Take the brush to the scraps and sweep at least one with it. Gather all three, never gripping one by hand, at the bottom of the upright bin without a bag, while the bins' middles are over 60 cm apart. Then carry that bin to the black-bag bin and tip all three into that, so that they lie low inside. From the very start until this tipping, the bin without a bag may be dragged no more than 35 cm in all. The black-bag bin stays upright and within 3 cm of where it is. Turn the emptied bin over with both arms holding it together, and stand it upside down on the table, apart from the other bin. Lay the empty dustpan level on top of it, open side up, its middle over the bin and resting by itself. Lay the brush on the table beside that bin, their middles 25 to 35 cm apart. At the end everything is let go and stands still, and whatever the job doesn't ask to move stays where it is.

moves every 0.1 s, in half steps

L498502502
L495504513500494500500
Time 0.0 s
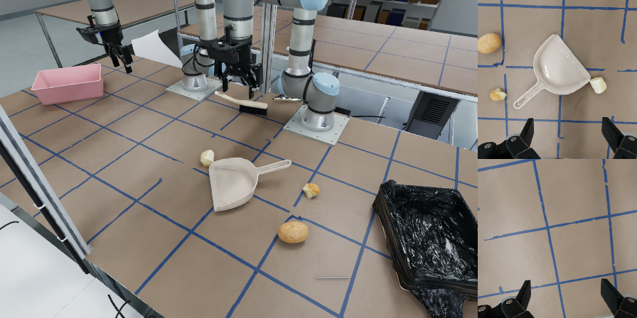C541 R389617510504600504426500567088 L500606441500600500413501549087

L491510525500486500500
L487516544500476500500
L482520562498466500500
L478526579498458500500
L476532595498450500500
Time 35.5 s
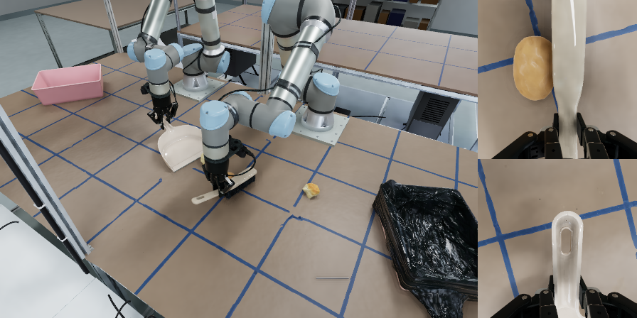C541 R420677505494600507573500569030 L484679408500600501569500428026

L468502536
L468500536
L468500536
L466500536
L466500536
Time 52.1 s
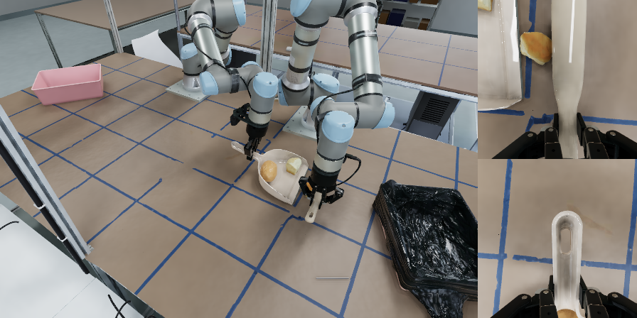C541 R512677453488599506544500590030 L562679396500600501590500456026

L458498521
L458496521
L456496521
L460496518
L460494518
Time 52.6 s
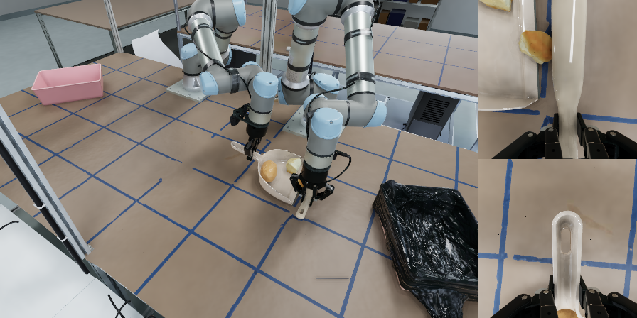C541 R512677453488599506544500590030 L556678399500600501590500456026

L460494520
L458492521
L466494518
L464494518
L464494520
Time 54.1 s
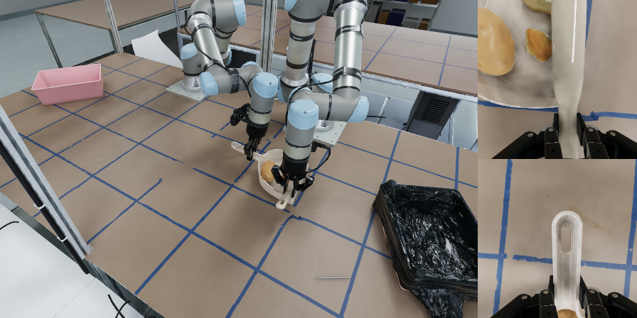C541 R512677453488599506544500590030 L543676405500600501590500456026

L538484480
L540484480
L540484478
L542482477
L542482477
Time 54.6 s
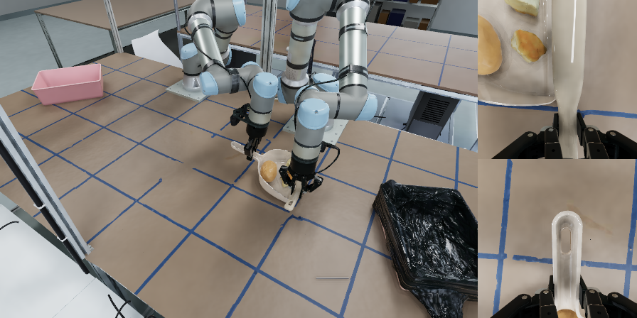C541 R512677453488599506544500590030 L548674403500600501590500456026

L542482477
R500488500498500496490 L536476480
R500476500495500490490 L530470483
R500464500493500487490 L525464485
R500454496490500483490 L521462488
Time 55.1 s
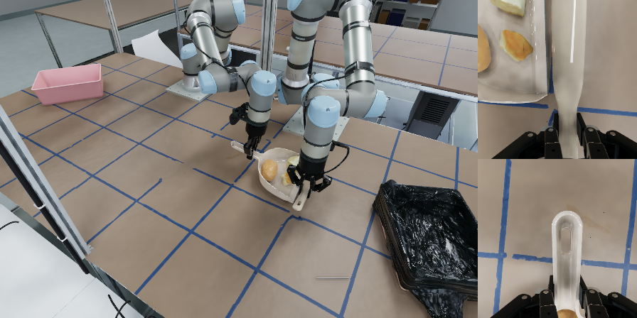C541 R512676454491599505544500590030 L554670400500600501590500456026

R502450496490500481490 L521458490
R502448496490500481490 L521458490
R502446496490500481490 L521456490
R502446498490500481490 L519458488
R500446498490500481490 L519456488
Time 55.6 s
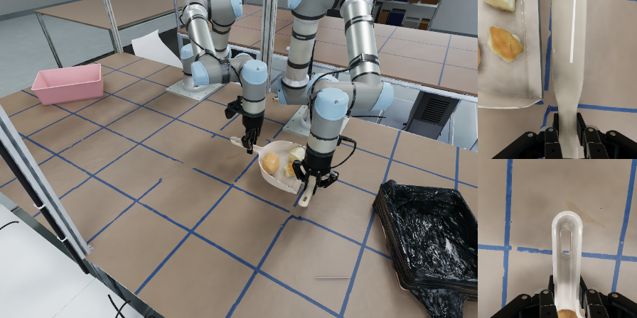C541 R512669453500600500544500590030 L557664399500600501590500456026

R500446498490500481490 L519456488
R500446498490500481490 L519456488
R500446498490500481490 L519458490
R500458498492500485490 L513468493
R500470498493500489490 L510478495
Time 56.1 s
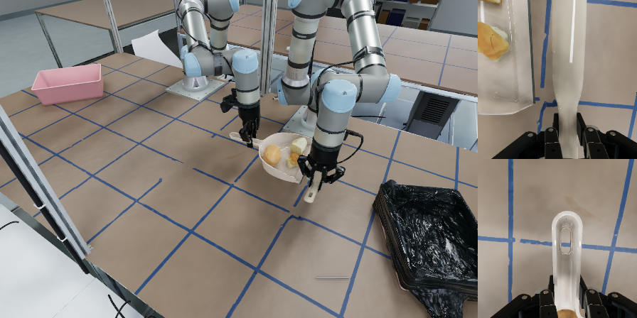C541 R512662453510599496544499590030 L560658397500600501590500456026

R500480498495500494490 L506486495
R500488498 L504492498
R500492496 L502496498
R500494496
R500494498
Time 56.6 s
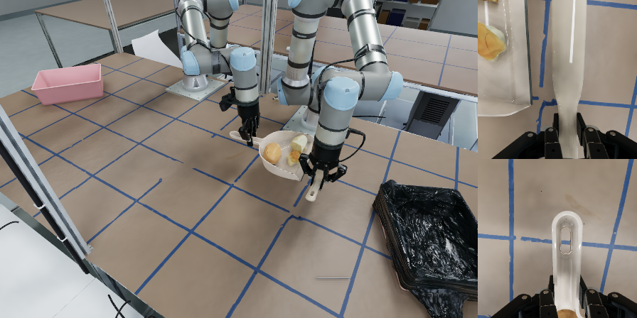C541 R513661453511599495544500590030 L560656397500600501590500456026

R500494498
R500494498
R500494498
R500494498
R500494498
R500496498
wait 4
R492500497500504500490
R475500491502510500490
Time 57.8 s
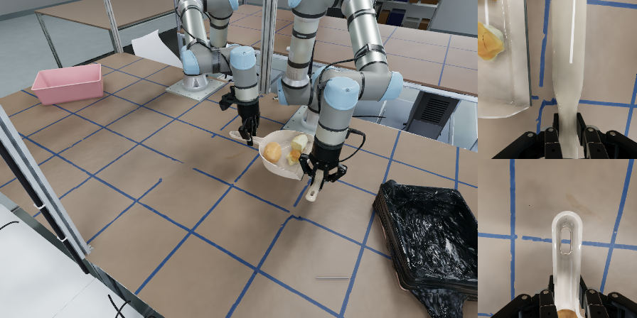C541 R512660453511599494544500590030 L560656397500600500590500456026

R444498482502520500490
R407496474502534500490
R365494464504548502490
R323492458504562502490
R282490457506576503490
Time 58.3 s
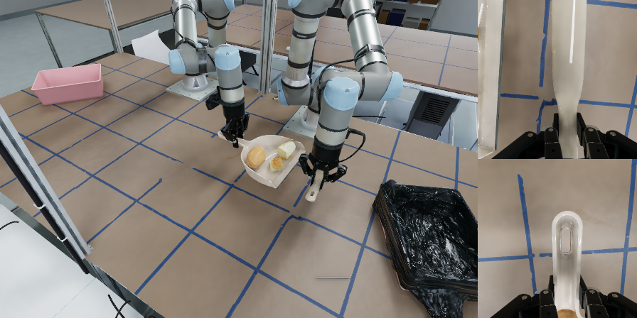C541 R497659448510599493561499579030 L560657397500600500590500456026

R244488459506588503490
R294490472506572501490
R266490478506580501490
R237488488506592501490
R286490494504574502490
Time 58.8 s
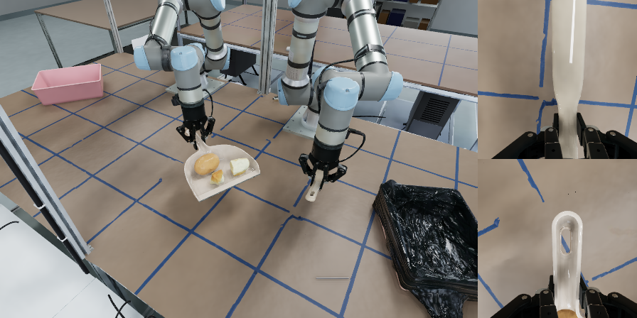C541 R462657443506600493588498547030 L560657397500600500590500456026

R247488507504588504490
R213486522504602504490
R265488523504584502490
R225486543504598502490
R297490538504572502490
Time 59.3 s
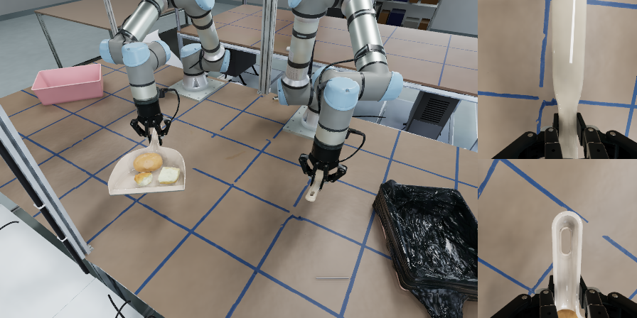C541 R424655445501600493600499502030 L560657397500600500590500456026

R253488558504590502490
R214486587504608502490
R263488575504590502490
R226486606504606504490
R300490584502578502490
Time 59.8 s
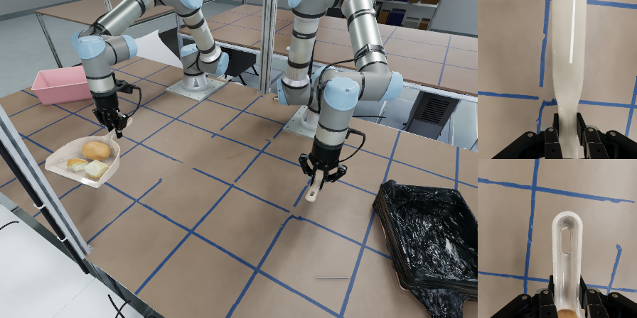C541 R386653456497600495589500455030 L560657397500600500590500456026

R261486618502596504490
R321490593502572502490
R278486630502592504490
R248484669502610504490
R294486645502592504490
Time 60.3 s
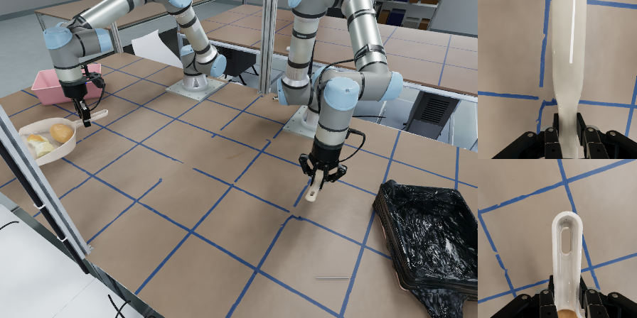C541 R357651470494600498564502423030 L560657397500600500590500456026

R272484681502608504490
R336488638502580502490
R315486674502594504490
R301484710500608504490
R340486678500588504490
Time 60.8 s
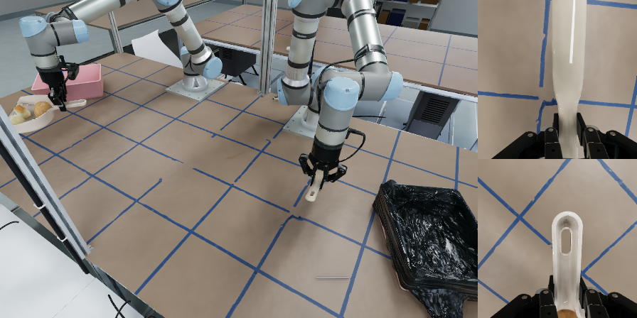C541 R323648498492600503513504401030 L560657397500600500590500456026

R331484709501600506490
R334484733503606506490
R371486689503586506490
R370486713503594506490
R377484726503598506490
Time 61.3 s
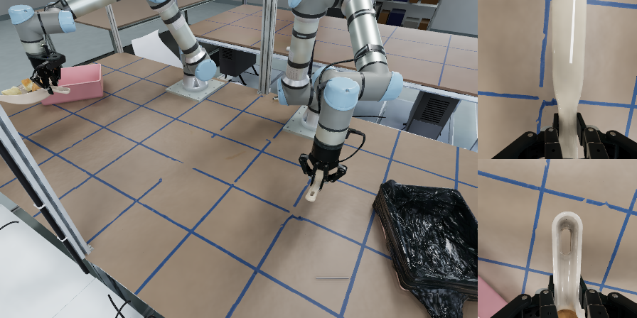C541 R299645528491599508464504407030 L560657397500600500590500456026

R407488683501576506490
R410488699501582506490
R419488704503582506490
R424486713503586508490
R432486714503586508490
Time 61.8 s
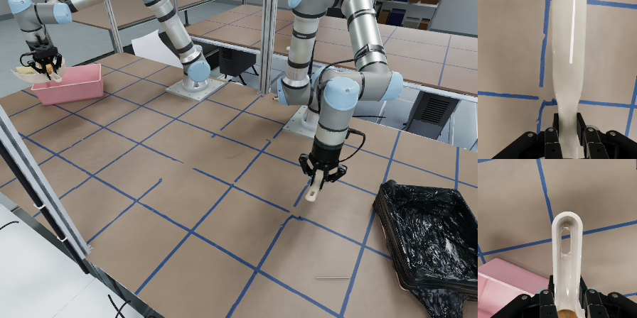C541 R285643559492599512427502431030 L560657397500600500590500456026

R445488699503580506490
R458490673503568506490
R471492640502556504490
R483494602502540502490
R491496565500526502490
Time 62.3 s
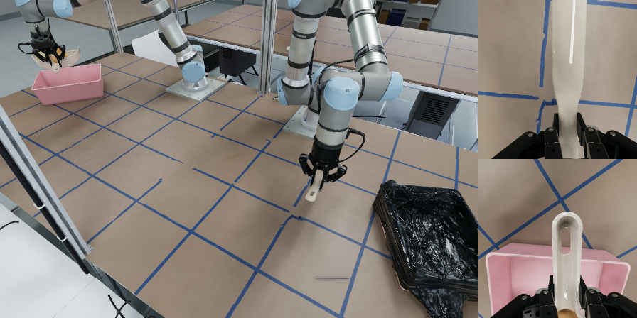C541 R279641582493599516409500458030 L560657397500600500590500456026

R496500539500514500490
R500500520500508500490
R501502510
R502502504
hold
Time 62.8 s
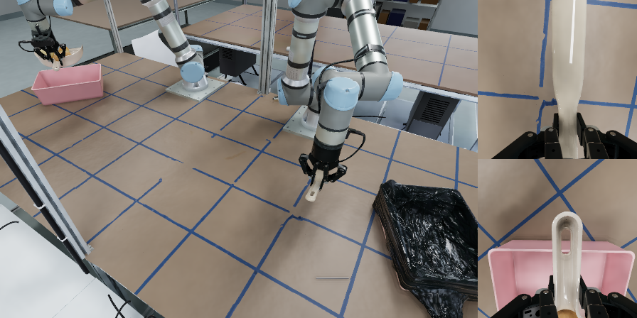C541 R278641587494598516407500464030 L560657397500600500590500456026

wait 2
L475508513500502500490
L413530553500504500490
L335558614500508500490
L270582681500512500490
L302572662500510500490
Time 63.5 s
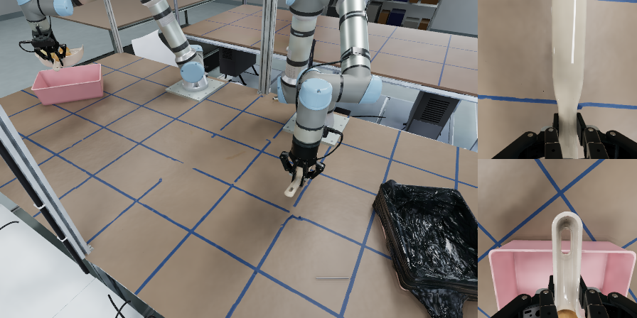C541 R278641587494598516407500464030 L544662408500600501588500453026

L296578701500512500490
L357558652500508500490
L365558667500510500490
L393550648498508500490
L423536611498506500490
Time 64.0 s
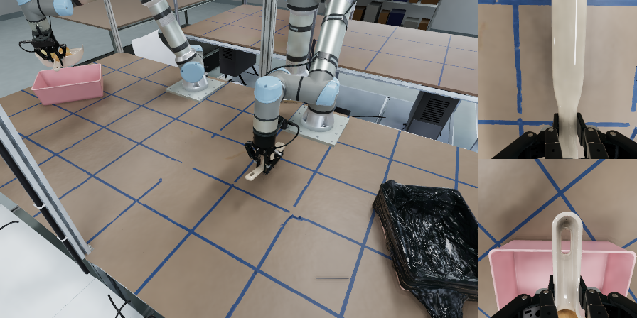C541 R278641587494598516407500464030 L520672432500600500586500449026

L451524574
L474512541
L488506521
L495502511
L498500504
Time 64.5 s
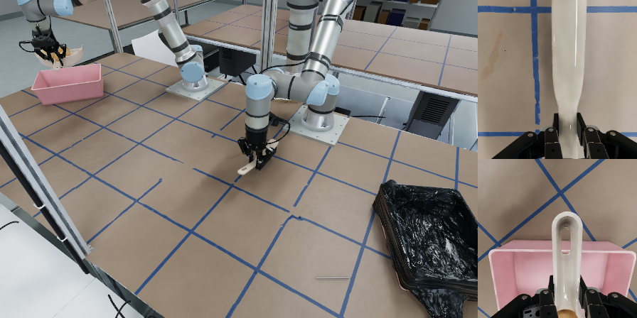C541 R278641587494598516407500464030 L515674439500600500585500448026

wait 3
R498500500490500497490 L500512502
R498500502481500494490 L500524502
R498500504473500491490 L500534502
R498500504464502486490 L500536502
R499500506456502483490 L500534500
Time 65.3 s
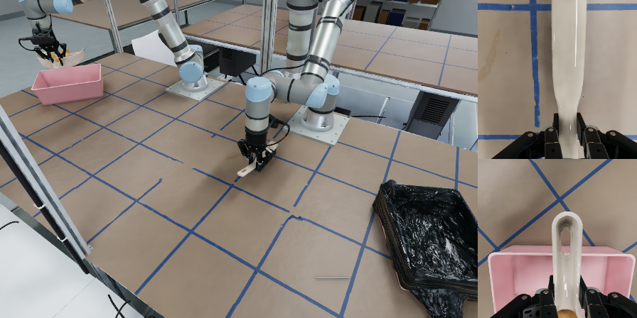C541 R278641587497600506407500464030 L515677440500600499585500448026

R497500506452502481490 L500526500
R497502506448502479490 L500520500
R497502506448504479490 L502514500
R497502506446504480490 L502508502
R498500504450502481490 L502504502502500500524
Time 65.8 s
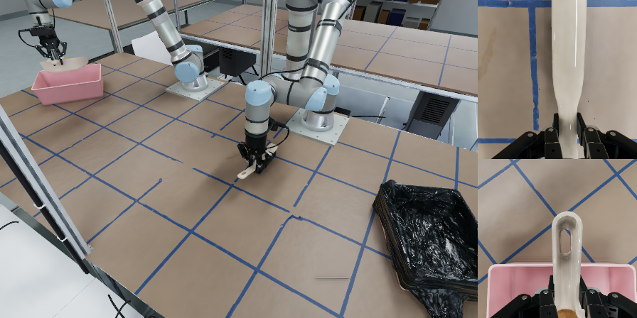C541 R278641588507598480406500466030 L515679440500600499585500448026

R498500502454502483490 L502502502502500500524
R500500500458502484490 L500502500502500500524
R500502498462500486490 L500502500502500500524
R500502498465500488490 L500488500500500500516
R500502498468500487490 L500478500
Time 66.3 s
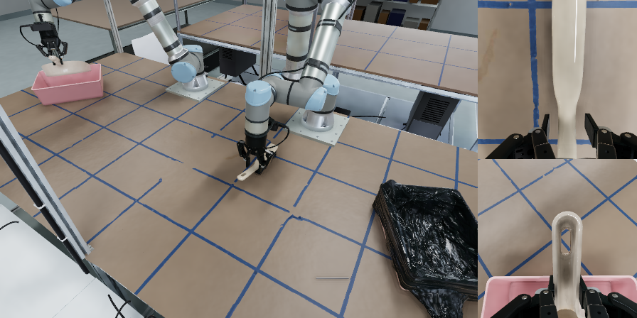C541 R278641588514590459406500466030 L515679440500600500585500448050

R502502498471500489490 L500468500500500500495
R502502498473500489490 L500458498500500500495
R502502498475500491490 L500454498
R502502498475500491490 L500452500
R500502500475500491490 L500452500
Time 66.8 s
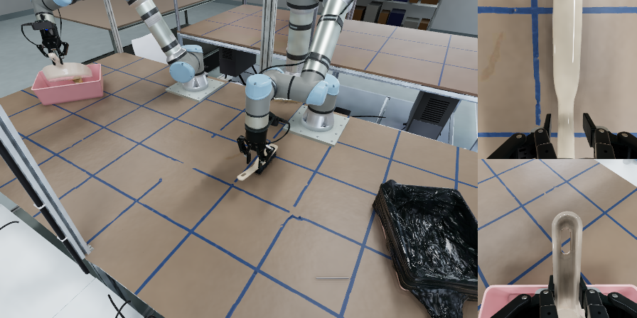C541 R278641587519583447406500466030 L515673440500600500585500448045

R500502500475500491490 L500450500
R500502500477500490490 L500452500
R502502500475500491490 L500452500
R502502498475500491490 L500452500
R502502498475502491490 L500452500
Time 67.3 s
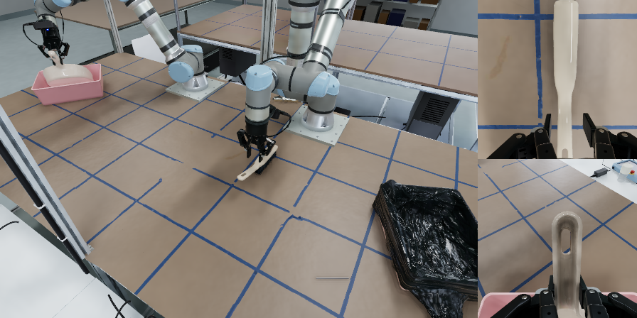C541 R278640587523575437406500466030 L515666440500600500585500448045

R500490498481502492490 L500464500
R500480500487502493490 L500474500
R500470500494500497490 L500484500
R500464500 L500492500
R500470500 L500496498
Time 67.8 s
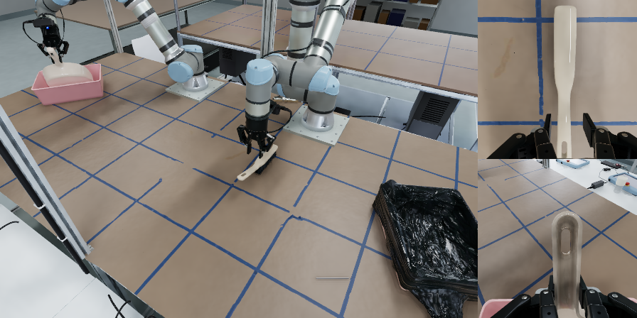C541 R278637587524570433406500466030 L515663440500600500585500448045

R500470500502500500490
R500470502506500501490
R502472502508500503490
R502472502523500508490
R502474500534500513490
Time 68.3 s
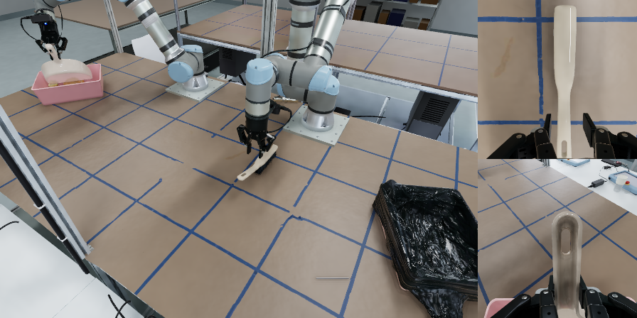C541 R278633587523573436406500466030 L515662440500600500585500448045

R500480500531500511490
R500482500537500512490
R500484502540500514490
R500486502538500514490
R500486502538500514490
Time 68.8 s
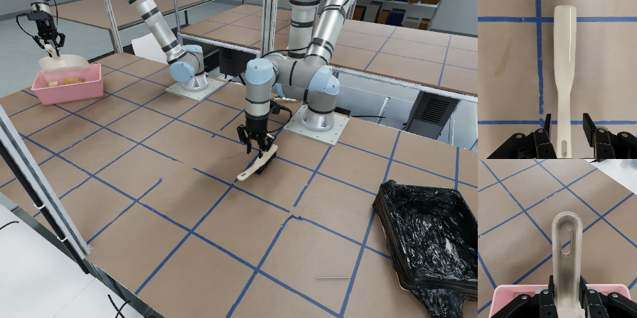C541 R277630588518585451406500466030 L515662440500600500585500448045

R500486502538500514490
R500486502535500512490
R500488502531500511490
R500488502529500511490
R500490500527500509490
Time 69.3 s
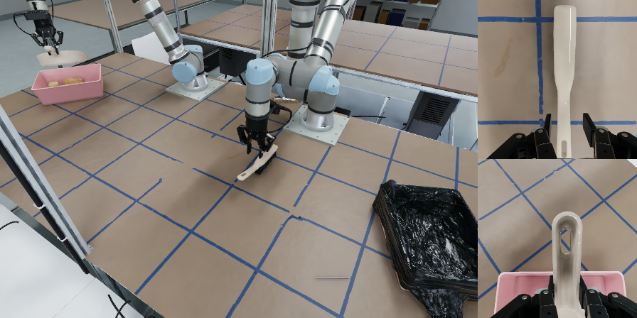C541 R277628588512594467406500466030 L515662440500600500585500448045

R502490500525500509490
R502492500523500508490
R502492500523500508490
R502492500521500508490
R500494500521500508490
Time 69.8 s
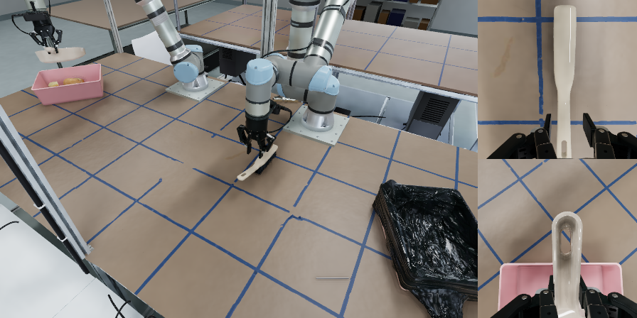C541 R277627588508597479406500466030 L515662440500600500585500448045

R500492502519500508490
R500492502519500506490
R502492502519500506490
R502492500521500506490
R502492500521500508490
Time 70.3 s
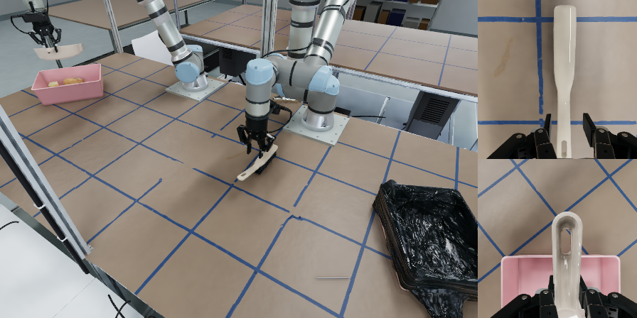C541 R277626589504599489406500466030 L515662440500600500585500448045

R502494500517500506490
R502496500513500505490
R502498500508500503490
hold
hold
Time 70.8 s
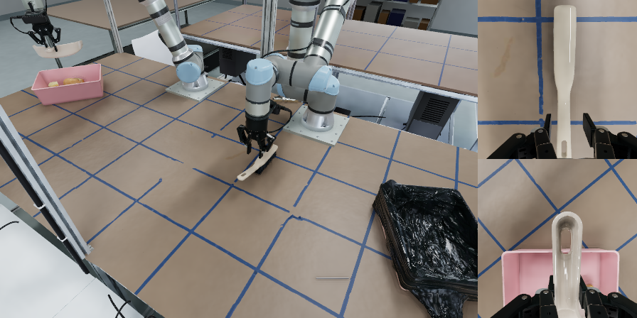C541 R277625589502600495406500466030 L515662440500600500585500448045

hold
hold
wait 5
R502502496498498500490
R512510481500488500490
R528520461500474500490
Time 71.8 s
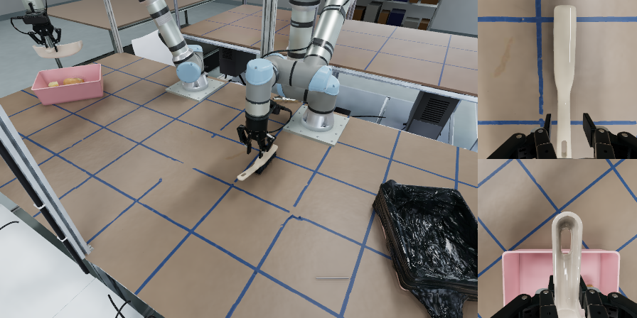C541 R278626588502600495406500465030 L515662440500600500585500448045

R549534434500458500490
R573548410500440502490
R599562387500424502490
R625576370500410504490
R650588361500396504490
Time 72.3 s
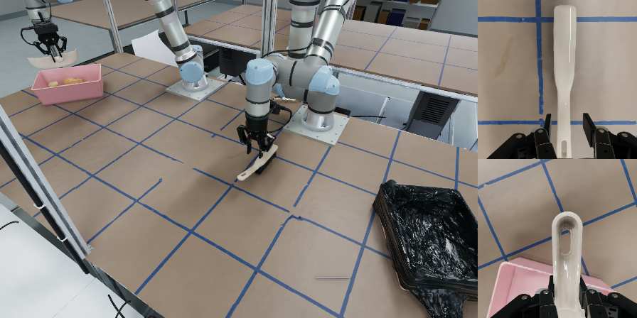C541 R289633574502600496422499437030 L515662440500600500585500448045

R676598357500386504490
R696604359500378504490
R658582395500404504490
R671584401500402504490
R684588412500398504490
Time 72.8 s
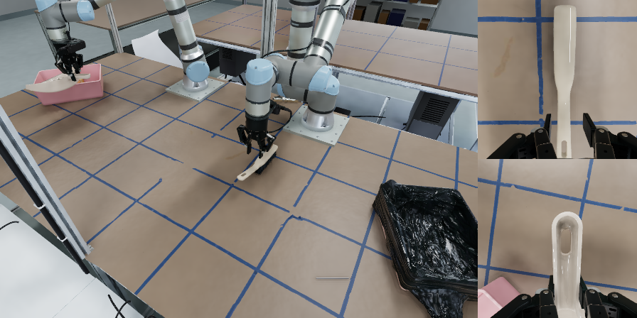C541 R315647555502600497468498405030 L515662440500600500585500448045

R706598416502388504490
R725604424502380504490
R677582445502406502490
R678580457500406502490
R676578469500410502490
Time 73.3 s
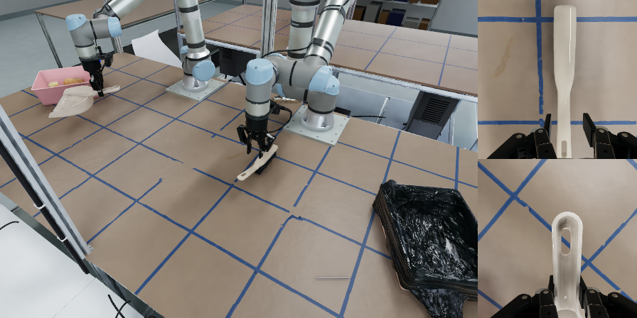C541 R342659545501600499517499401030 L515662440500600500585500448045

R681578479500408502490
R676576487500410502490
R660568495500420502490
R633556500502434502490
R597542502500450502490
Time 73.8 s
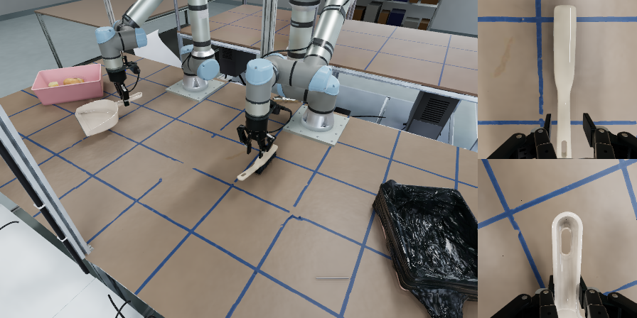C541 R369671542501600500561499420030 L515662440500600500585500448045

R563526503500468502490
R534516502500482500490
R518508502500490500490
R508504501
hold
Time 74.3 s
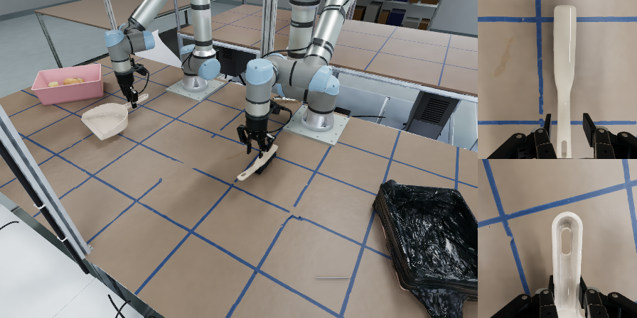C541 R375673543500600500569500427030 L515662440500600500585500448045

hold
hold
R500512500
R500524500
R500534500
R500536500
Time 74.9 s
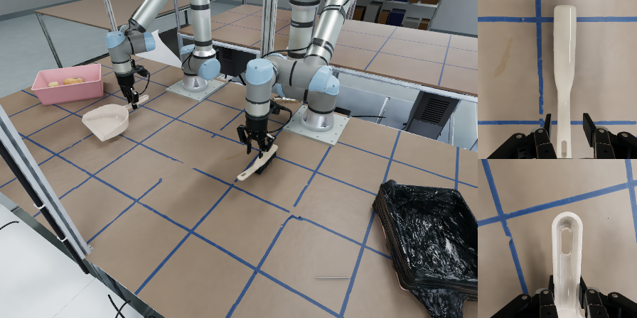C541 R375675543500600500569500428030 L515662440500600500585500448045

R500532500
R500524500
R500518500
R500512500
R500508500
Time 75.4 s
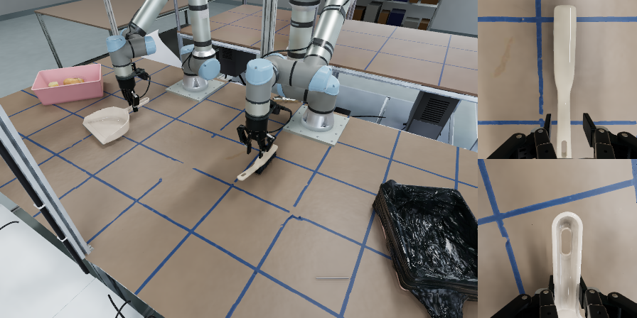C541 R375678543500600500569500428030 L515662440500600500585500448045

R500504500500502500520
R500500500500502500520
R500500500500502500520
R500500500500500500520
R500488500500500500515
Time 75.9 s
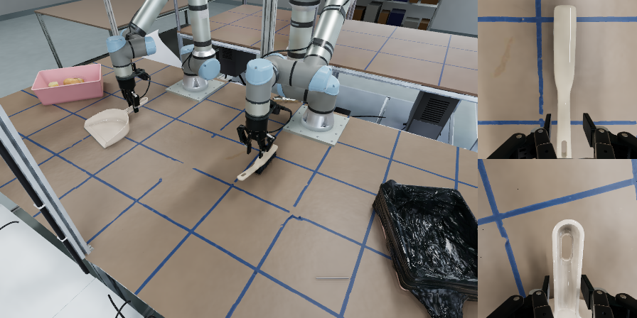C541 R375679542500600500569500428047 L515662440500600500585500448045

R500476500
R500464500500500500494
R500456500500500500494
R500452500
R500450500
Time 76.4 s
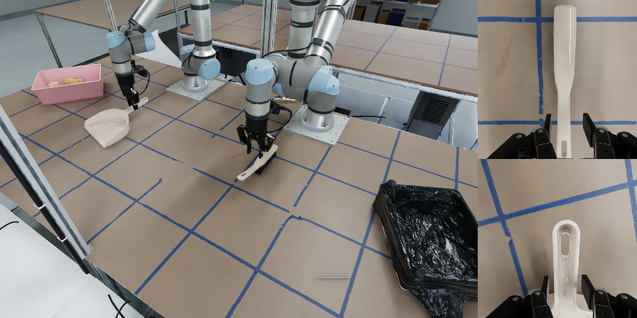C541 R375674543500600500569500428045 L515662440500600500585500448045

R500448500
R500450500
R500450500
R500450500
R500448500
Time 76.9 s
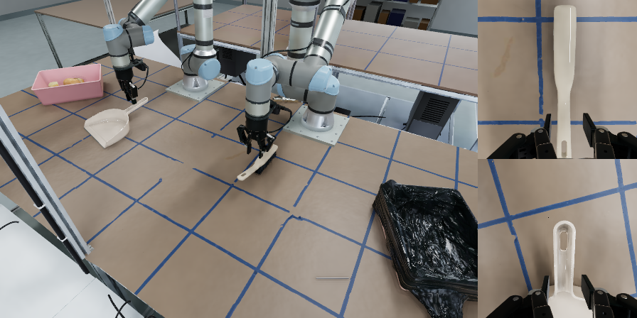C541 R375667543500600500569500428045 L515662440500600500585500448045

R500450500
R500460500
R500472500
R500484500
R500490500
